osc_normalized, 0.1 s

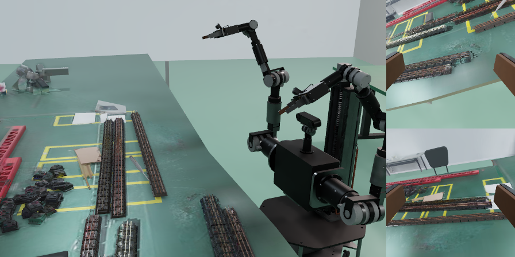R 421 -520 504, 98 1 -18, -3 -97 -23, 74. L 472 380 343, 89 -1 -46, -20 -91 -37, 74. Base. Camera 1347 1698 835, -33 -88 -34, -93 36 0

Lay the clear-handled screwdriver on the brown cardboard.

[-0.005, 0.088, -0.135, -0.085, 0.063, 0.020, -1.00, 0.000, 0.000, 0.000, 0.000, 0.000, 0.000, -1.00, 0.000, 0.000, 0.000]
